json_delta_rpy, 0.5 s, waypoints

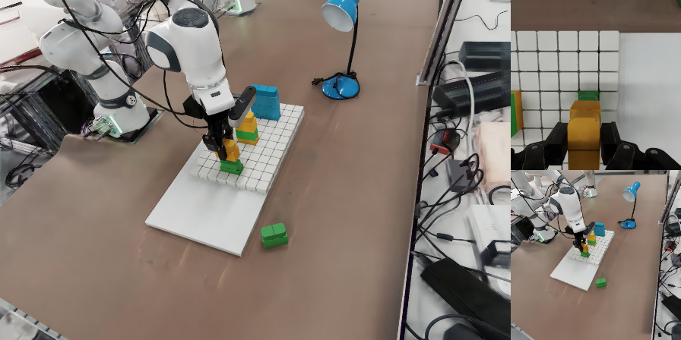R 491 -129 128, 0 0 -100, 1 -100 0, 31. Camera 857 -626 722, -33 57 -75, 92 37 -12

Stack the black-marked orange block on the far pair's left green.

{"arm": {"position": {"x": 1.7, "y": 1.4, "z": -5.8}, "rotation": {"roll": -0.2, "pitch": 0.3, "yaw": -1.0}, "grip": 0.00}}
